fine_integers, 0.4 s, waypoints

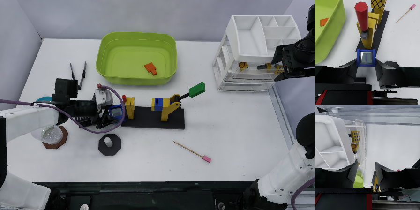R 399 -421 226, 22 -26 -94, -97 -2 -22, 59. L 319 150 59, 24 -85 -47, -96 -26 -2, 54. Camera -3 6 704, 49 -3 -87, -1 -100 3
39934,-42110,22589,21512,-21840,5425,5922,31880,15037,5877,17989,-13942,10952,5390

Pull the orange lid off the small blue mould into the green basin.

39767,-42013,22721,21560,-21767,5391,6042,31148,15300,4918,18409,-13814,10393,1243
